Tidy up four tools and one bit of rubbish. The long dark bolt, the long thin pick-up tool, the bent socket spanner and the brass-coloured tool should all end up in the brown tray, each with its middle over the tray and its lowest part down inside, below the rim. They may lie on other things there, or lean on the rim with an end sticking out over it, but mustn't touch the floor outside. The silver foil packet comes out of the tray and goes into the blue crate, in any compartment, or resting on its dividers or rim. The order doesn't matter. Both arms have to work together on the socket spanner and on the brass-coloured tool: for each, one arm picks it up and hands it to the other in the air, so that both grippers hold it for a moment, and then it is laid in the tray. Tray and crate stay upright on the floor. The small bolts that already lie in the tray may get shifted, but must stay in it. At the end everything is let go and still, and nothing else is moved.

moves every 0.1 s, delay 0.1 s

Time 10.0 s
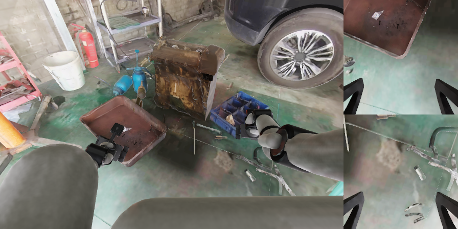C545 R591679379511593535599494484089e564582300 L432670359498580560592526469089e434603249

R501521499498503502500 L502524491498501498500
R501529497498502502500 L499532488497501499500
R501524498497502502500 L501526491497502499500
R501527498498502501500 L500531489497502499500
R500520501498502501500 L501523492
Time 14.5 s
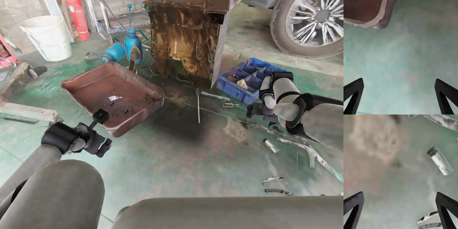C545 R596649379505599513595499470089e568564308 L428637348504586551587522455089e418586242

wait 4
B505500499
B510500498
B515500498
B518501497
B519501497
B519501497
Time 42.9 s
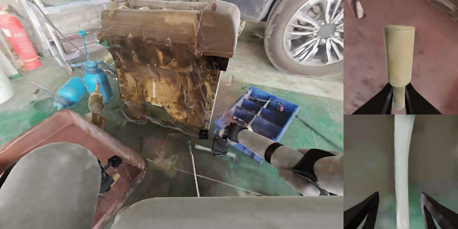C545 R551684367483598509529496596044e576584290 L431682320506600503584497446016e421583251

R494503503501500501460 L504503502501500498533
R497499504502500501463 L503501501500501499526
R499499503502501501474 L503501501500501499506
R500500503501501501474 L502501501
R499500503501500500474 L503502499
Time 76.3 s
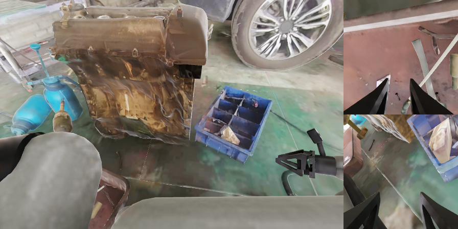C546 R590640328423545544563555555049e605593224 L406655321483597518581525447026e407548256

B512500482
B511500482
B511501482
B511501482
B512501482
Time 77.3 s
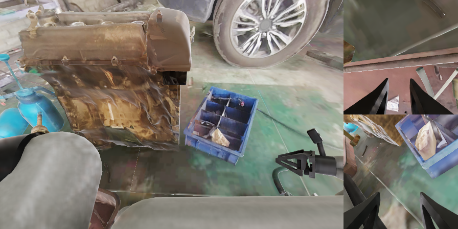C545 R589635325424545546564555553049e602589221 L405651322483597519580525445026e405543257

B512501482
B511500482
B511500482
B511500482
B512501482
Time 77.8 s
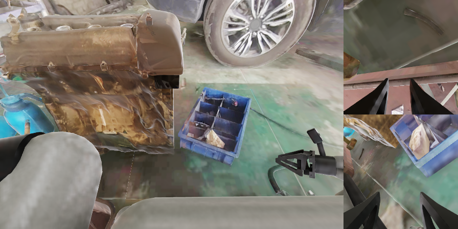C545 R584636327423545545564555554049e598589223 L400651323483597519580525446026e401544257

B512501482
B512501482
B512501482
B509500487
B506500493
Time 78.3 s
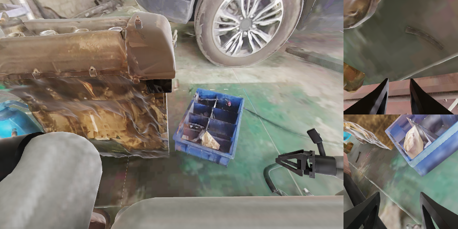C545 R592633331423545545564555554049e607587227 L408649326483597519581525446026e408541260

hold
hold
hold
hold
L502506499500505502500
L503511499501509504500
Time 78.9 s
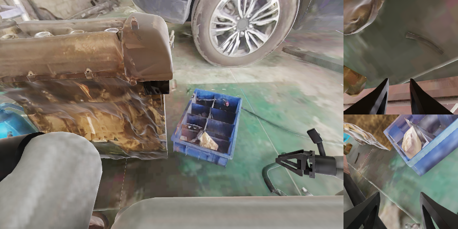C545 R586635325423545545564555554049e600589221 L401651321481596520579527445026e403545255

L507518498501514505500
L511525496500517505500
L512526495500518506500
L512526495500518506500
L512525495500518506500
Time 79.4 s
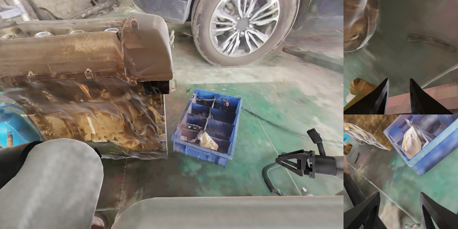C545 R586635325423545545564555554049e600589221 L403659322475593529555538425026e403552253

L511525495500518506500
L506520499498518505505
L502516502497517505505
L497508509496517505500
L497506511494518503500
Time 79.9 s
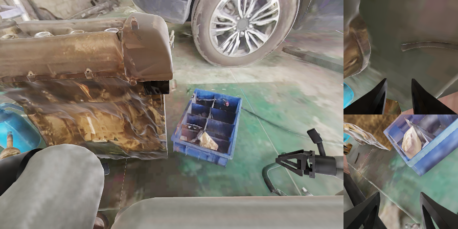C545 R586635325423545545564555554049e600589221 L405667323475591534524539411030e404559251

L496503509493518503500
L496500511494518503500
L500500507494518502500
L501502502494518501500
L503502499493519501500
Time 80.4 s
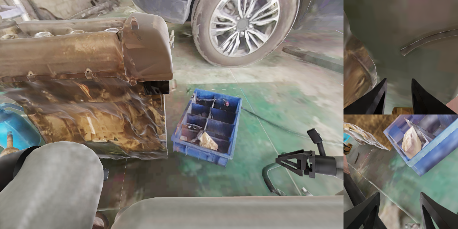C545 R586635325423545545564555554049e600589221 L406669326483594530492529405030e404559252

L501502498492518502500
L501501499493518502500
L502502500493518501500
L501502500493518501500
L501500502494518501500
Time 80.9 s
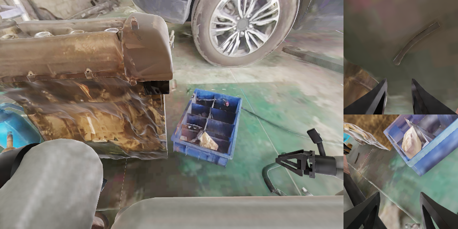C545 R586635325423545545564555554049e600589221 L407671323490598520457513411030e404558253

L503501502493518501500
L503502501493518501500
L503501502494518501500
L503501502494518501500
L503501502493518501505
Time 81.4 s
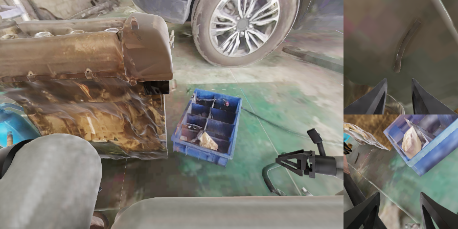C545 R586635325423545545564555554049e600589221 L408672322493599510432503426030e405561254

L504501503493518501505
L502500504497511500500
L501499505500503500500
L499500502
L499499502
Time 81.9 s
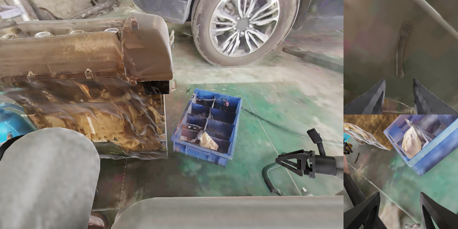C545 R586635325423545545564555554049e600589221 L409672322494600505422498438035e407565257

L499499502
L499499502
L500500502
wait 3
L499508501498501499500
L498516502496501497500
L499523502495501496500
L503527502494501495500
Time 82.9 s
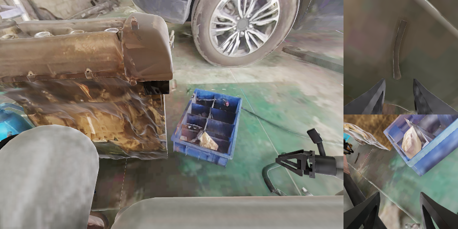C545 R586635325423545545564555554049e600589221 L406677322495600500421496439035e410570259

L506524503497501495500
L508520504499500497500
L506517503
L504517501
L504511501500500498465
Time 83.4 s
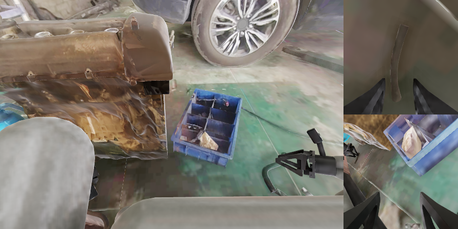C545 R586635325423545545564555554049e600589221 L406687323497600496420496440035e417579265

L505504501500500498465
L502500501501500499481
L501501499500500500486
L502502499500500500486
L501502499500500500486
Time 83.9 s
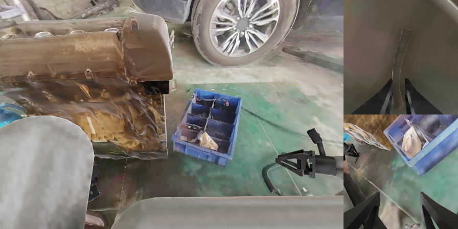C545 R586635325423545545564555554049e600589221 L408688324499600497420497440015e417579265

L500494499
L499485498500499500490
L494477491499495500490
L488473485498492500490
L485473478496490501490
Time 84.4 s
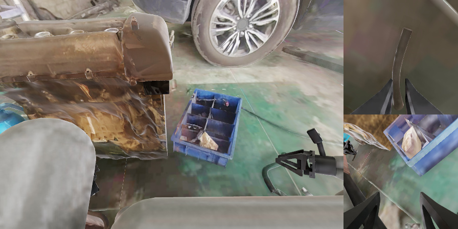C545 R586635325423545545564555554049e600589221 L408678324502600499424501435015e412572262

L485474476496490501490
L487472478497490500490
L486471479497490501490
L486471480497490501490
L488471481497490500490
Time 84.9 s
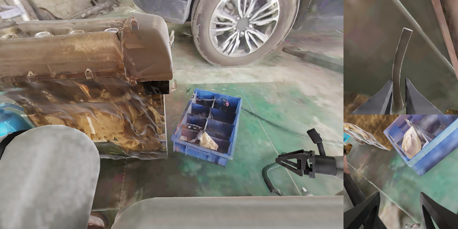C545 R586635325423545545564555554049e600589221 L403663312504600493439497421015e404553256

L491483488498494501490
L495493498
L499499503
L502500502
hold
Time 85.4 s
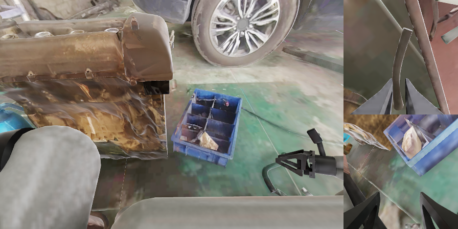C545 R586635325423545545564555554049e600589221 L400660309503600491442495418015e403545255

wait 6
L495499494499498498490
L489497487497495496490
L481495480496493495490
L474494474495491495490
L473496472495490495490
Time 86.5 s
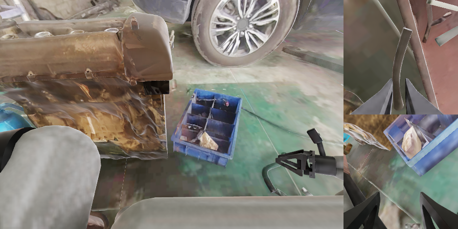C545 R586635325423545545564555554049e600589221 L395656305511599489449496414015e403544255

L474498474495489496490
L474503476497487499490
L472505479498485501490
L469507481500483504490
L466509484501482506490
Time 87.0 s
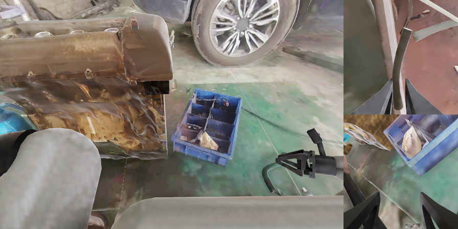C545 R586635325423545545564555554049e600589221 L381656296515598490472494404015e403543255

L467511485501481506490
L466511486501481507490
L468512485501481507490
L469513485502481506490
L469513485502481506490
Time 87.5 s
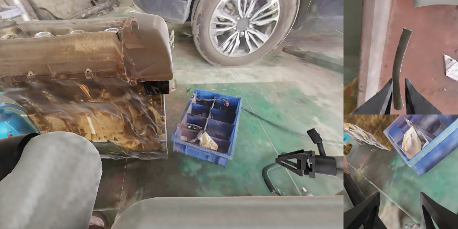C545 R586635325423545545564555554049e600589221 L364660291505600497505496400015e403546254

L468513485501481507490
L469512486502481507490
L469511487502481506490
L473510485502482507490
L478509482503483509490
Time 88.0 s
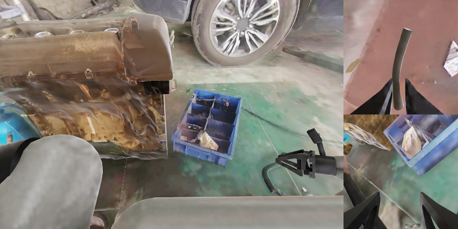C545 R586635325423545545564555554049e600589221 L347664285493600501538503408015e403551253

L489508477504485510490
L497505472503485511490
L497506476503488511490
L495509482503492509490
L495516491501496505490
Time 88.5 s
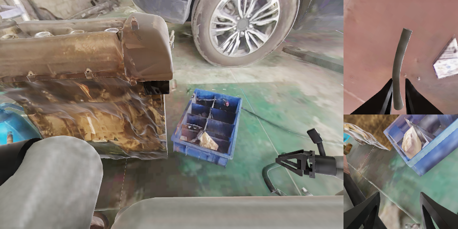C545 R586635325423545545564555554049e600589221 L345669275476597504557517419015e403551252

L497521495
L498522496
L501518493
L501514493
L500512496
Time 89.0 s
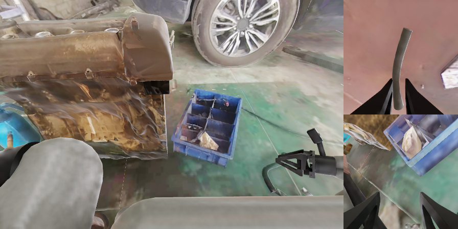C545 R586635325423545545564555554049e600589221 L344677275474597504558519420015e405559251

L498510496
L500510496
L501510495
L501510495
L501509495
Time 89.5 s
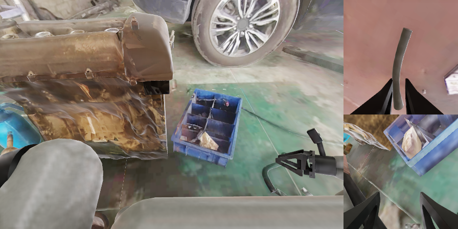C545 R586635325423545545564555554049e600589221 L343680275474596504557519420015e405563251

L500506495499500499514
L500503496500500499513
L499502496500500500511
L500502495
L500502494
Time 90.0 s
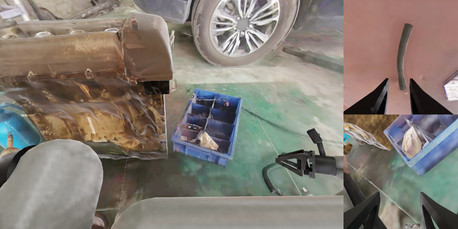C545 R586635325423545545564555554049e600589221 L344681275475597504558519420026e406564251

L499502496
L499502498
hold
hold
hold
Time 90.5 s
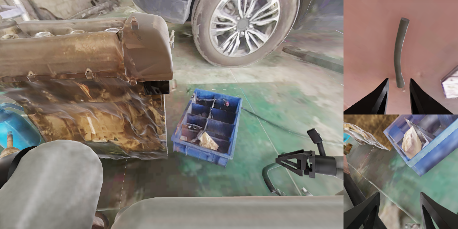C545 R586635325423545545564555554049e600589221 L344681274475597504558518420026e406563251

L501493500
L500484500
L499479496499497499505
L498477493500494499505
L504486487500489498516
L508497478499485496514
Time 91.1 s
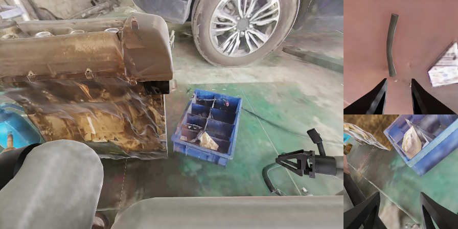C545 R586635325423545545564555554049e600589221 L347674268479598500567514427040e404555250

L510503475498484495520
L511504478498486495514
L510504481498489495508
L503501489499494498500
L503502489499495498514
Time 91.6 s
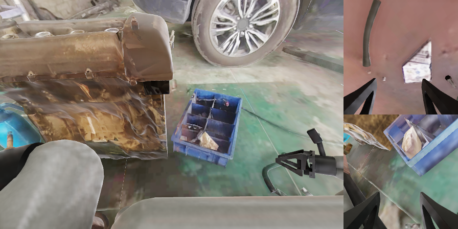C545 R586635325423545545564555554049e600589221 L351675262487599497580509440057e404553250

L504503488499494498514
L505503487498494498507
L504502489498495498500
L503502490499495498500
L502502489499495499500
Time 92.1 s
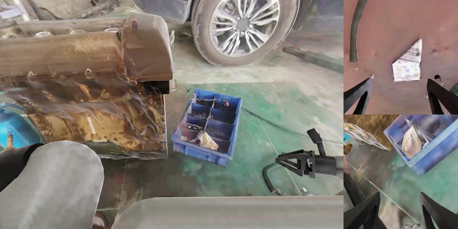C545 R586635325423545545564555554049e600589221 L353676258491599496585506447070e404553250

L503502488498495499500
L502502491498496499500
L501501494
L500501496
L500501496
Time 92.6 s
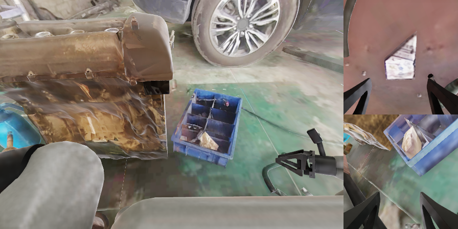C545 R586635325423545545564555554049e600589221 L354677256492600495587504451070e404553250

L500501496
L500501496
L500501497
L500501498
hold
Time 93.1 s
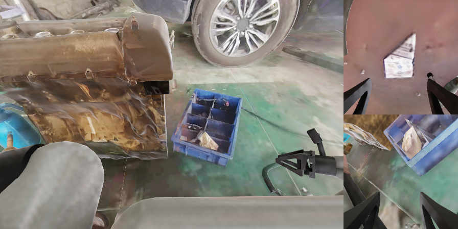C545 R586635325423545545564555554049e600589221 L354677255492600494587504451070e404554249

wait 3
L497507498499500499500
L495513495498499498500
L495517497
L503519498
L504515499
L502511500
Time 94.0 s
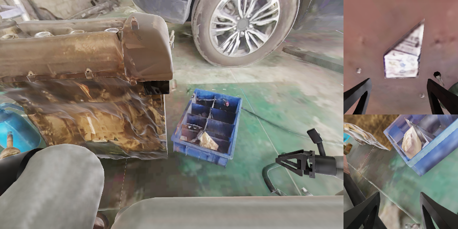C545 R586635325423545545564555554049e600589221 L351682252494599490588501453070e405560249

L500510503
L501510502
L503510502
L502509502
L502508503
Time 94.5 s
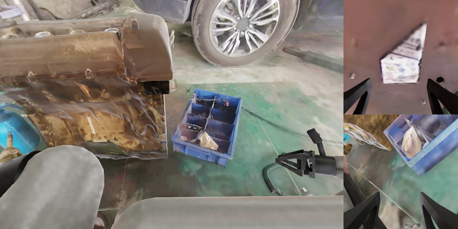C545 R586635325423545545564555554049e600589221 L351685251493599490588501453070e406564248

L502507503
L502506503
L502504504
L501503504
L501503504500501499460
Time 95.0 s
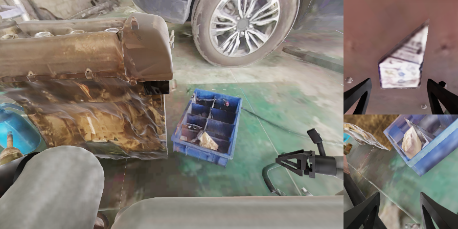C545 R586635325423545545564555554049e600589221 L351687251493599490588501453070e406566248

L502503504500501499460
L501502504501501500460
L501502503501501500466
L501501503501501500482
L500501502
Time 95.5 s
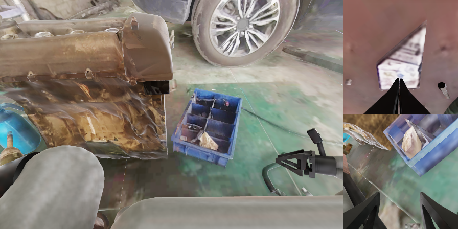C545 R586635325423545545564555554049e600589221 L351687252494599490588501453000e406567248

L500501502
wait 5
L500501500500500500540
L500501500500500500540
L501502500500500500540
L500502500500500500538
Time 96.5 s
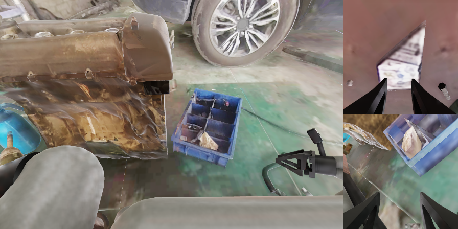C545 R586635325423545545564555554049e600589221 L351687252494599491588501452043e406567248

L501502500499499500525
L501502499499499500511
L501502499
L501502499
hold
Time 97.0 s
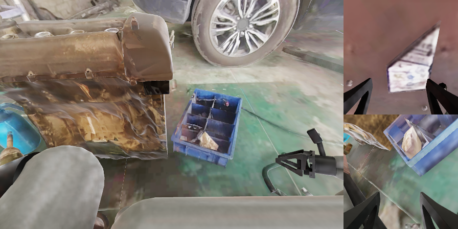C545 R586635325423545545564555554049e600589221 L351687252494599490588501452067e407567248

L501503500
L502505502
L502505501
L503505501
L502504502501500499460
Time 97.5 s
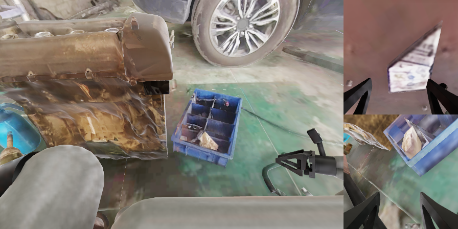C545 R586635325423545545564555554049e600589221 L351687252494599489588500452069e407567248

L502504503501500500460
L500501503502501502460e501505500
L500500500500500500465 B500500500
L500500500500500500483
R502499501 L498502497
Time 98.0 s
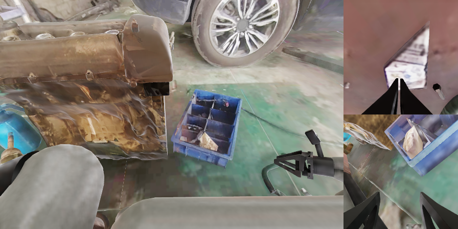C545 R585636325422545544563555555049e600589221 L352688253494599490588501452000e407567248

L500500497
L501498497
Re500504499 L499498499
Re500504499 L499498499
L499498499
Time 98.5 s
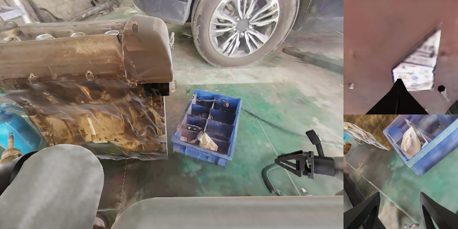C545 R586637325423546545564554555049e600590222 L351688253493599490588501452000e407568248

L499498499
L499498499
L499498499
L499498499
L499498499
L499498499
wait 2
L500494499
L500490499
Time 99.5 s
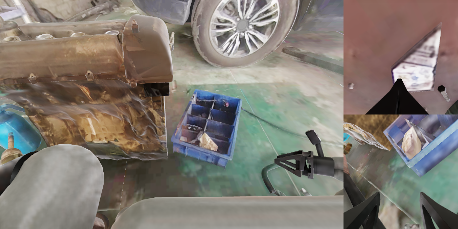C545 R586637325423545545564554555049e600590222 L353688252495599489588499452000e407567248

L505489501503498499540
L506488504506495499540
L507491503506495499540
L506495501506496499540
L504498501504498499526
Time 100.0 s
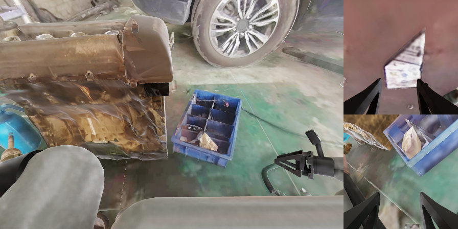C545 R586637325423545545564554555049e600590222 L357685252498600497591500459059e405563248

L501501500501500500511
L499503502
L499505502
L500507502
L501506501
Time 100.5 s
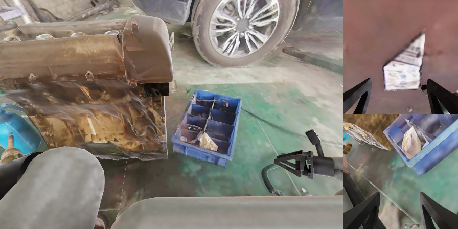C545 R586637325423545545564554555049e600590222 L356687252497600498591502459069e406564247

L501505500
L500502501
hold
hold
L499498501
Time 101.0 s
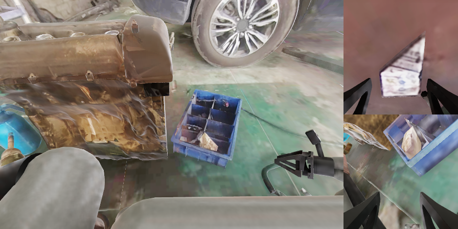C545 R586637325423545545564554555049e600590222 L356689252497600498591501459069e406566247

L499499501
hold
hold
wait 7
L500500500
hold
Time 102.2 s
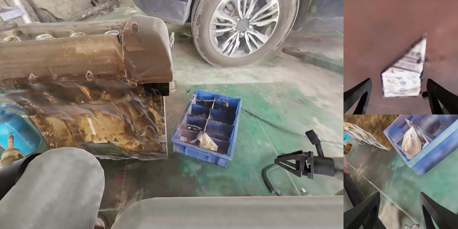C545 R586637325423545545564554555049e600590222 L356689252497600498591502459069e406566247

L501501500
hold
hold
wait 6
L501501499
hold
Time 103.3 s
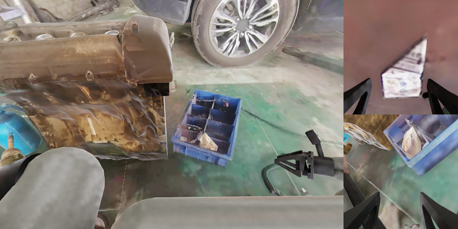C545 R586637325423545545564554555049e600590222 L356689252498600498591501459070e406566247

hold
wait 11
L502500499501500501500
L502500499501500502500
hold
hold
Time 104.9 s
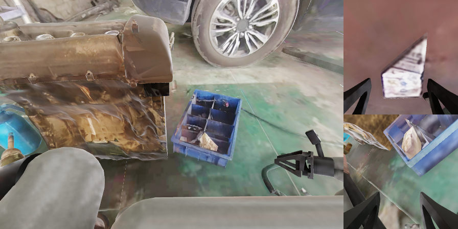C545 R586637325423545545564554555049e600590222 L356689252496600498591503458070e406566247

hold
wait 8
L500500499500499499500
L500500499499499498500
hold
hold
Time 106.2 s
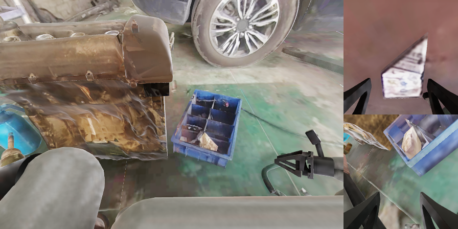C545 R586637325423545545564554555049e600590222 L356689252498600498591501459070e406567247

L501500500500500500460
L501500500500500500460
L501500500500501500460
L501500500500501499460
L501500501501500499460
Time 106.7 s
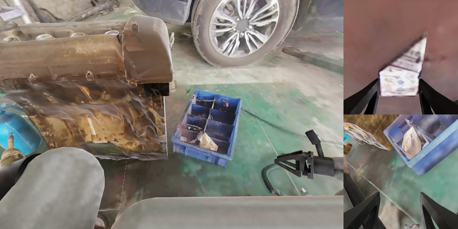C545 R586637325423545545564554555049e600590222 L356689252498600497591500459048e407567247

L501499500501500500460
hold
hold
hold
hold
